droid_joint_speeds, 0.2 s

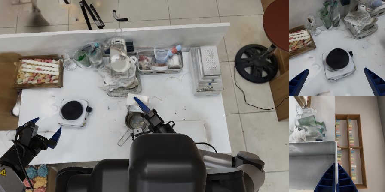R joints -18 -40 68 -118 79 40 -79, 360 40 250, 78 62 2, -2 0 100, 2. L joints 31 23 56 -124 -88 -77 -35, 249 414 244, 77 -31 -56, -39 -92 -2, 102. Camera 56 23 1235, 31 -2 -95, -1 -100 1

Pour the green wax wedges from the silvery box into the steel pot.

[0.03, -0.01, 0.19, 0.23, 0.94, 0.08, 0.53, 1.00, 0.00, 0.00, 0.00, 0.00, 0.00, 0.00, 0.00, 0.00]
